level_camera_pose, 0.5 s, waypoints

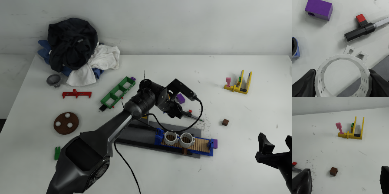R 349 512 218, 11 41 90, 99 -1 -12, 63. L 101 671 420, 36 88 32, 67 0 -75, 47. Camera 774, 0 82 57, 100 0 0
R587628305511541590599499488063 L525668355536588532567500425047

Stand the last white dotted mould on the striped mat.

R587628305511541590599499488064 L553669325548586513525501403036
